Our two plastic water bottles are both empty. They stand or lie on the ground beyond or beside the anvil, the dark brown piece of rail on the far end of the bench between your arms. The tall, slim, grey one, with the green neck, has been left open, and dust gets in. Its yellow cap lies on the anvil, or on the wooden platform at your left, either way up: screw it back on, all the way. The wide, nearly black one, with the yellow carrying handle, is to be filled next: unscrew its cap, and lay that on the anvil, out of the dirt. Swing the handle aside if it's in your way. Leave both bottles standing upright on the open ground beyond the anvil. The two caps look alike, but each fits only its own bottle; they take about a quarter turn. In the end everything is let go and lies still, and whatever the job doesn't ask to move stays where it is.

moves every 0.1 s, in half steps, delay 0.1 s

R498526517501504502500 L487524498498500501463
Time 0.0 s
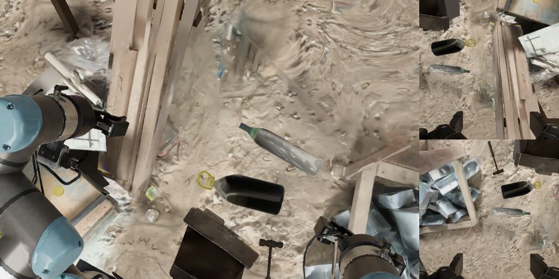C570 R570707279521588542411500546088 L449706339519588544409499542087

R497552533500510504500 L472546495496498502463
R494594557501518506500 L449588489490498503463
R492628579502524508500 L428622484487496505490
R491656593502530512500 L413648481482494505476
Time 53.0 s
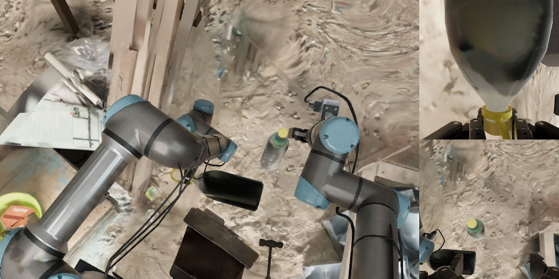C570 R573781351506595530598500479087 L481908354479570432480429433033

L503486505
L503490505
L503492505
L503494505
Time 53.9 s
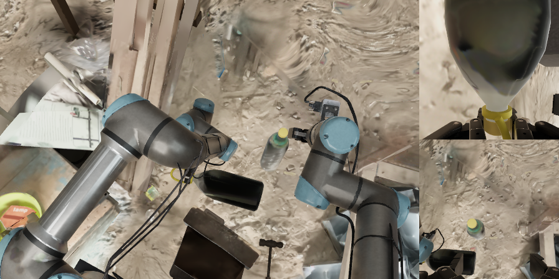C570 R573781351506595530598500479087 L481906354480570432480429432033

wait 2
L492480520508506507490
L488460541516512514490
L482434560527520522490
L480414572535524527490
L482400577541528530490
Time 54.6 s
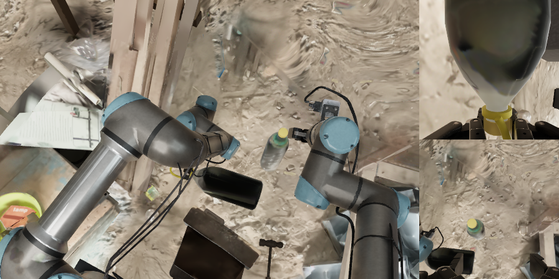C570 R573781351506595530598500479087 L480902359473573437480432429033

L487392577545528533490
L494388574545530533490
L500388568546530535490
L507388560546530535490
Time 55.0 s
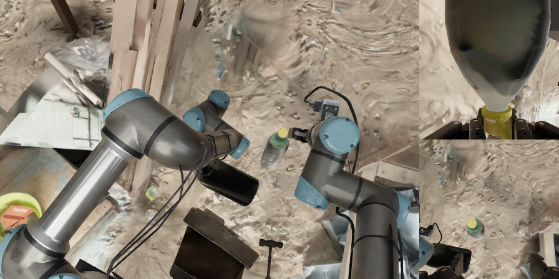C570 R573781351506595530598500479087 L478892367459578452480441422033

L513390554546530535490
L518392547546530535490
L524394541546530535490
L530398534546530535490
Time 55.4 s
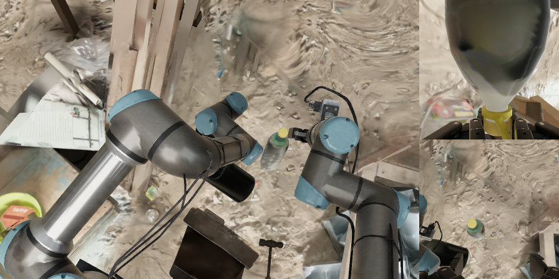C570 R573781351506595530598500479087 L479877375441577476476455414033

L534400529546530535490
L538406525544530535490
L541410521545530537490
L546418518545532537490
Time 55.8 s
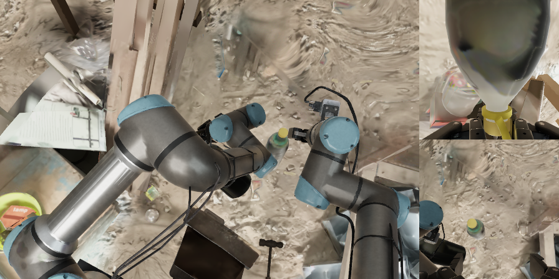C570 R573781351506595530598500479087 L483865379429570498471468410033

L549422515545532537490
L552430513544532535490
L555436509544532535490
L557444508544532535490
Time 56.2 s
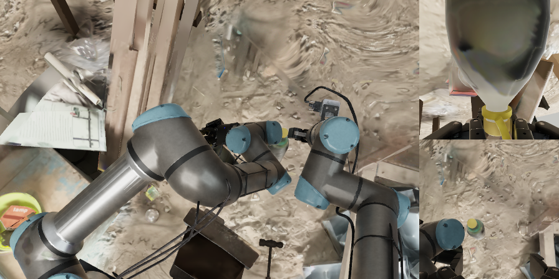C570 R573781351506595530598500479087 L488855381420557520463480409033

L557450508542534536490
L554462507542534536490
L554470507542534536490
L552478508542534536490
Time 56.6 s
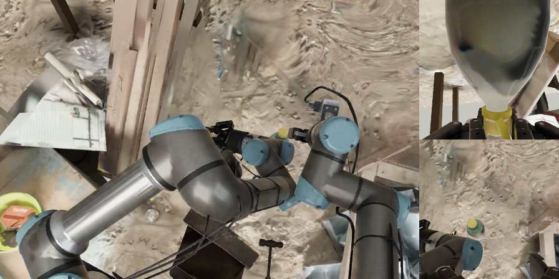C570 R573781351506595530598500479087 L495848382417539539454490412033

L549486510540534537490
L543494513539534536490
L537500514539534534490
L528506514534530529490
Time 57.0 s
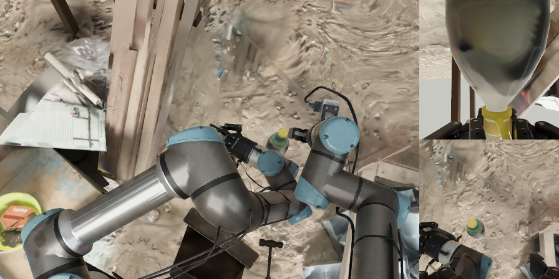C570 R573781351506595530598500479087 L500846384419518555443496418033

L520510512527524524490
L513510507518518517490
L506510503510510510490
L503508501506506506490
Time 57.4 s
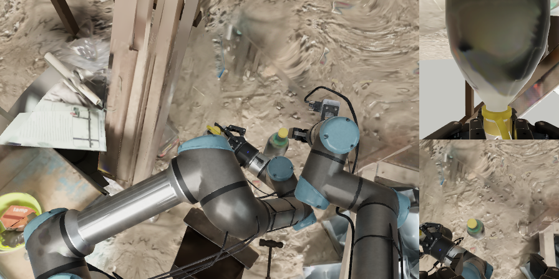C570 R573781351506595530598500479087 L503846385424502565435500424033

L502506499
L499506498
L499506498
L499504498
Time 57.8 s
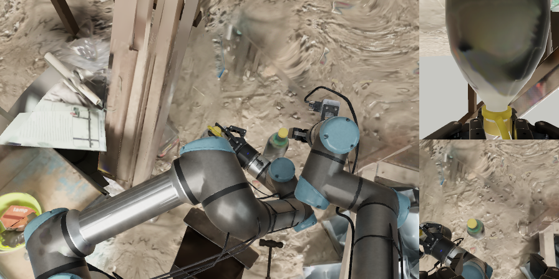C570 R573781351506595530598500479087 L503846385425500566434500425033

hold
hold
hold
hold
hold
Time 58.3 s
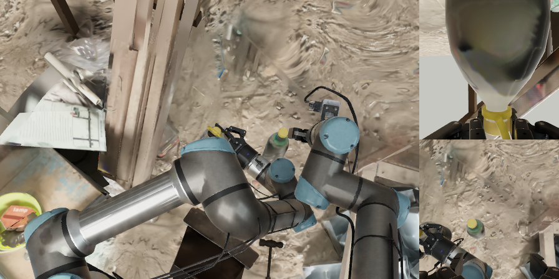C570 R573781351506595530598500479087 L503847385425500567433500425033

L500500500
L500502500
L500504500
L500506500
L501506502
L500508500
L500510500
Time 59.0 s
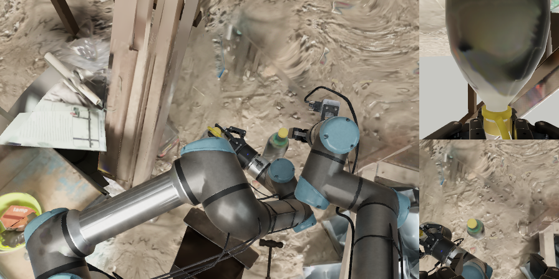C570 R573781351506595530598500479087 L503847385425500566434500425033

L500510500
L500510500
L500510500
L501510502
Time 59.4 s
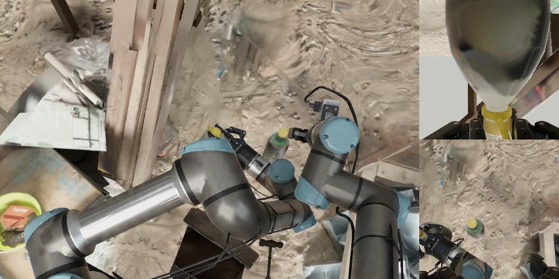C570 R573781351506595530598500479087 L503848385425500566434500425033

L500500500
hold
L500498500
L498496501
L500494500
L500492500
L500492500
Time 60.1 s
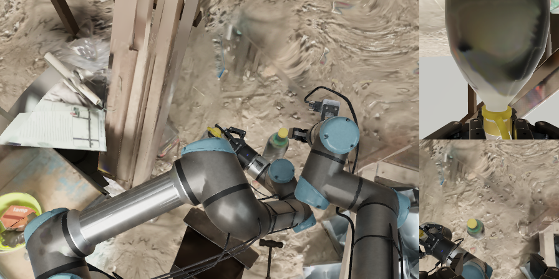C570 R573781351506595530598500479087 L503848385425500566434499425033

L501492502
L501492502
L501494502
L501496502
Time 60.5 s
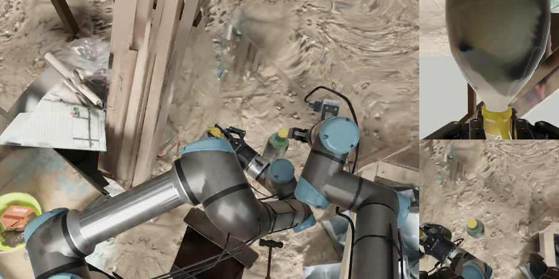C570 R573781351506595530598500479087 L503848385425500566434499425033

L501496502
L501496502
hold
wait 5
L500502500500500500532
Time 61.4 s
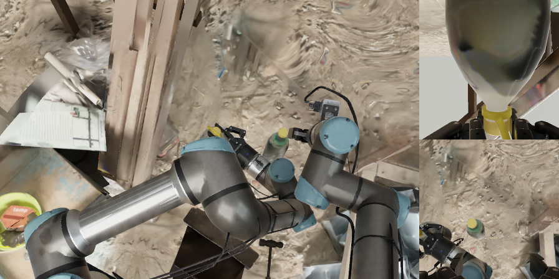C570 R573781351506595530598500479087 L503847385425500566434500425033

L500502500500500500532
L500502500500500500532
L500502500500500500532
L500502500500500500526
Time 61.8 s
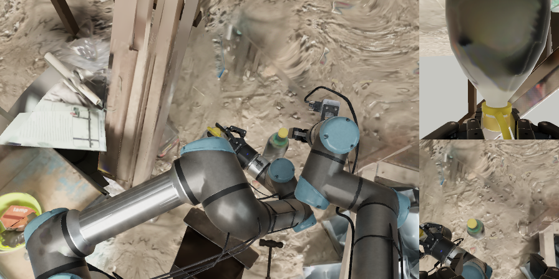C570 R573781351506595530598500479087 L503847385425500566434500425046

L500502500500500500511
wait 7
L520500482
L540500465
L561498445499500498485
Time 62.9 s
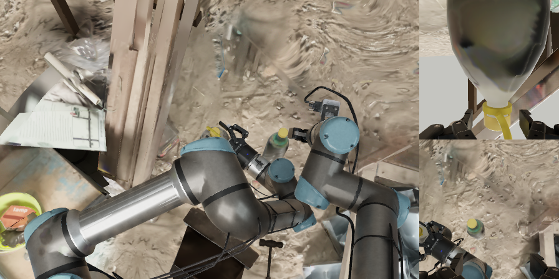C570 R573781351506595530598500479087 L504847385425500566434500425065

L579498431497500499485
L568498436489502492485
L555498446482504487490
L539494454472504477500
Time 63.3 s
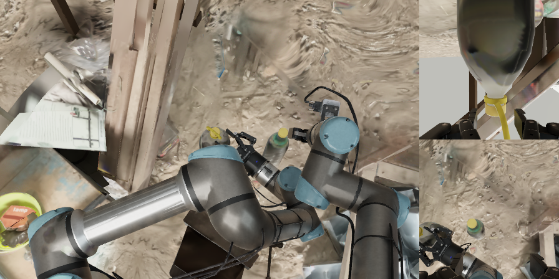C570 R573781351506595530598500479087 L510847379425501566434500425053

L527484458462506468500
L515476460456506460500
L507470462449508455500
L498462467443510449500
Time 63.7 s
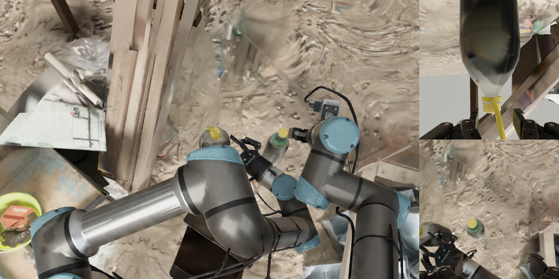C570 R573781351506595530598500479087 L515847373427519566432497427049

L491456471439512444500
L484452479437514441500
L478448489433518438500
L475448500433520438500
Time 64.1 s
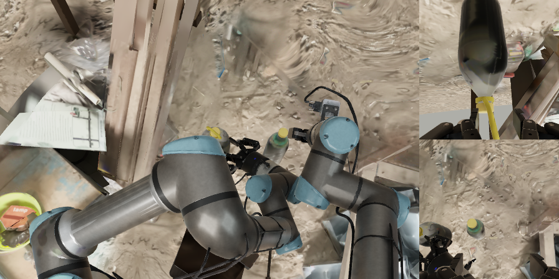C570 R573781351506595530598500479087 L513843369437550560429494430049

L474446511430524438500
L476446522429528440500
L477446533429530440500
L479448545429532443500
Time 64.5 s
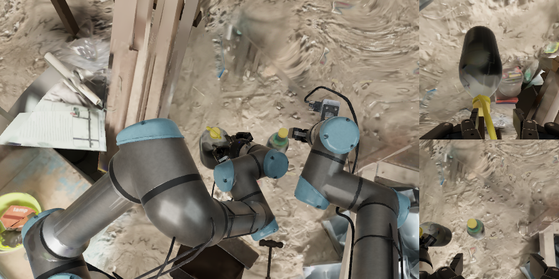C570 R573781351506595530598500479087 L510838370458579544422493438049

L481450553429534443500
L485454558433532447500
L489456560438528452500
L494460553449524459500
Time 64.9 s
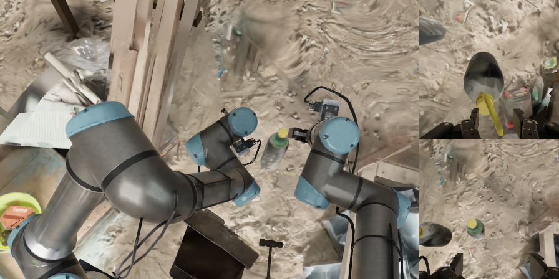C570 R573781351506595530598500479087 L507833375482596521414495450049

L495464546457518466500
L497472533471512475500
L500482521483508484500
L499490512491504491500
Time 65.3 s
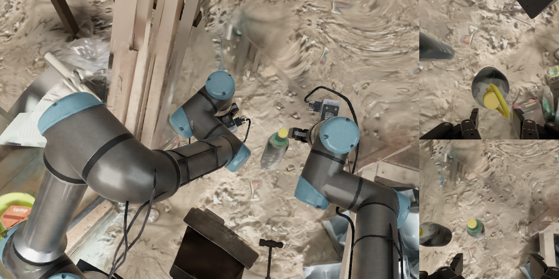C570 R573781351506595530598500479087 L506829381497600503409499458049

L500496504495502496500
hold
hold
hold
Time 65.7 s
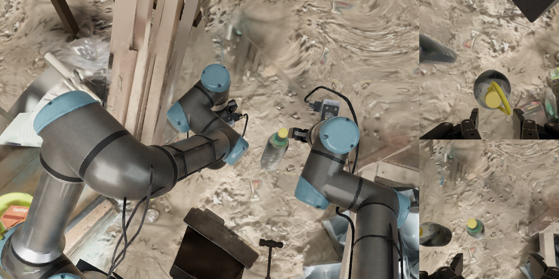C570 R573781351506595530598500479087 L506828382500600500409500459049

hold
hold
hold
L501500502500486500460
L502502504500474500460
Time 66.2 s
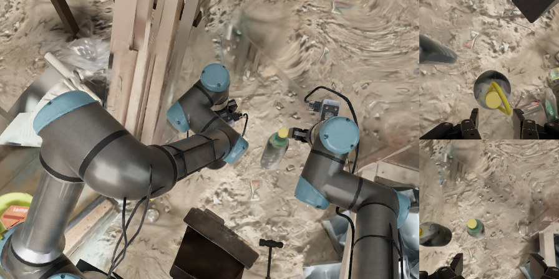C570 R573781351506595530598500479087 L506828382500600500409500459049

L503504505500460500460
L504506507500450500490
L504506507500444500467
L504506507500440500481
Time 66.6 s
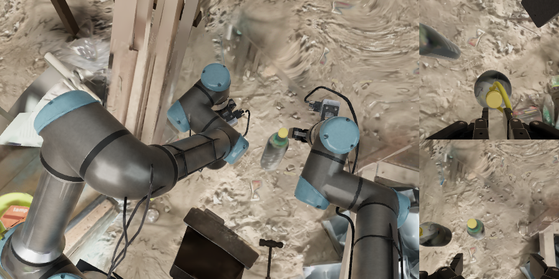C570 R573781351506595530598500479087 L507828382500600500415500447016

L504506507500444500494
L503504505500450500494
L503518505500464500500
L502530504500476500500
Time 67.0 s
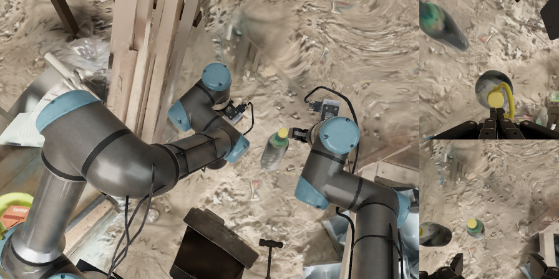C570 R573781351506595530598500479087 L507829383500600500430500429004

L501540502500486500500
L501546502500492500500
L501544502
L500538500
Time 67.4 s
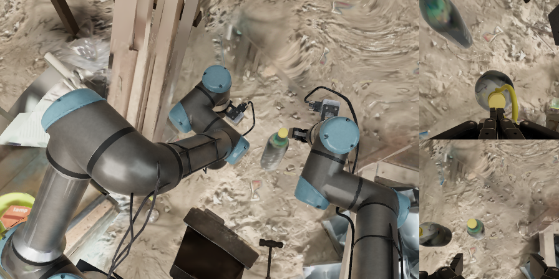C570 R573781351506595530598500479087 L507833383500600500436500424004

L500530500500500500514
L500524500500500500507
L497522499500500500522
L496522497500500500522
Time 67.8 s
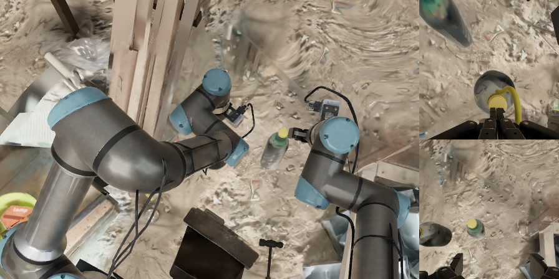C570 R573781351506595530598500479087 L507837383500600500436500423004

L496524497500500500526
L495524496500500500529
L494526494500500500533
L494526494500500500530
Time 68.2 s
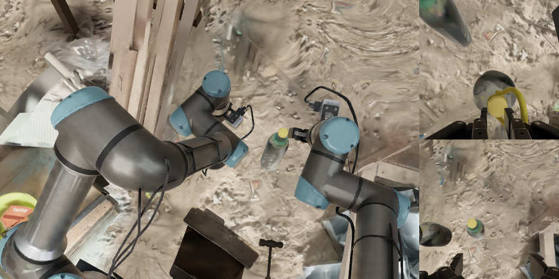C570 R573781351506595530598500479087 L507840383500600500436500423031

L494528494500500500533
L494528494500500500530
L495524496500500500526
L497522495500500500523
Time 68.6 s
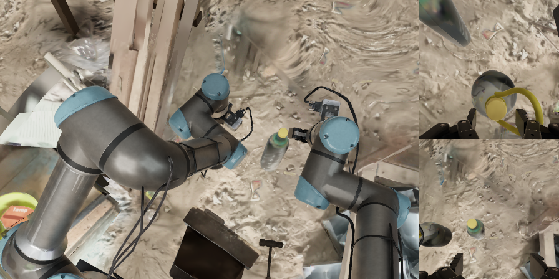C570 R573781351506595530598500479087 L506843383500600500436500423062

L498516496500500500511
L498510496500500500508
L499506498
L499504498
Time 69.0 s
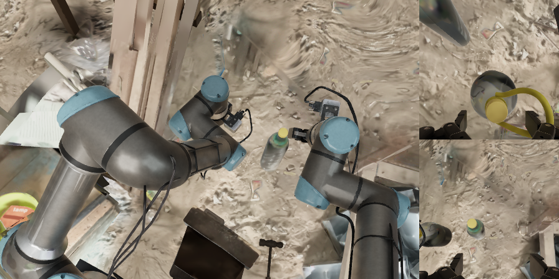C570 R573781351506595530598500479087 L506844382500600500436500423079

hold
hold
L499506498500508500468
L499510498501516502468
L499512498501524502468
